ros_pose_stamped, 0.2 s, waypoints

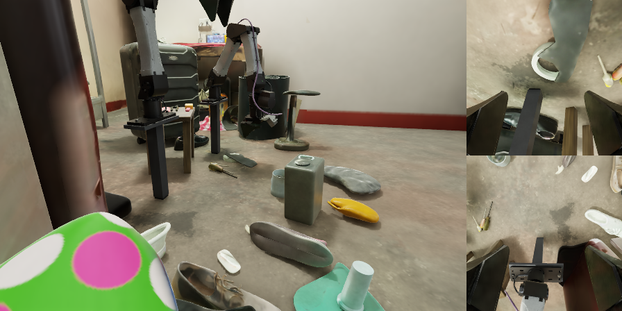R 270 -317 609, 47 1 -88, 1 -100 -1, 87. L 231 178 171, 3 16 -99, -16 -97 -16, 86. Camera 545 -1024 490, -30 89 -34, 95 32 0
right_pose: {position: {x: 0.2699, y: -0.3172, z: 0.6089}, orientation: {x: -0.970, y: -0.005, z: -0.241, w: 0.005}}
right_gripper: {position: 0.0870}
left_pose: {position: {x: 0.2312, y: 0.1776, z: 0.1711}, orientation: {x: -0.993, y: 0.083, z: -0.008, w: 0.079}}
left_gripper: {position: 0.0859}

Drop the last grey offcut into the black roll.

right_pose: {position: {x: 0.2697, y: -0.3172, z: 0.6090}, orientation: {x: -0.970, y: -0.005, z: -0.241, w: 0.005}}
left_pose: {position: {x: 0.2292, y: 0.1602, z: 0.1500}, orientation: {x: -0.992, y: 0.102, z: -0.007, w: 0.073}}
left_gripper: {position: 0.0866}
